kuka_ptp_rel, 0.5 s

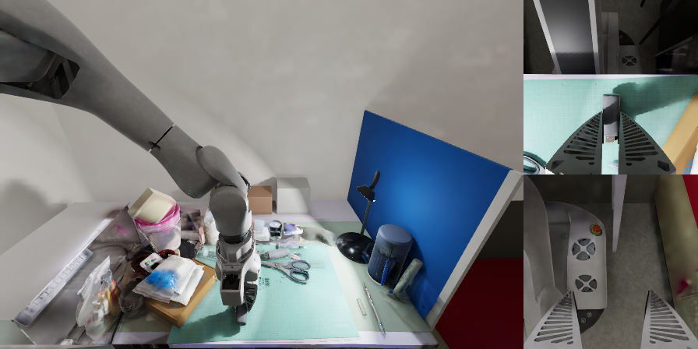R joints -144 -5 11 -138 6 -59 7, -101 -300 -187, 34 0 -94, 0 -100 0, 119. L joints -37 22 145 -123 -1 -5 -41, 98 86 26, 0 0 -100, 1 100 0, 26. Base. Camera -239 24 574, 89 1 -45, 0 -100 -2

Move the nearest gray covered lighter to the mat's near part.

L: PTP_REL {A1 0.25, A2 -0.12, A3 0.06, A4 0.13, A5 0.11, A6 0.04, A7 0.22}
L: GRIP(38.7)
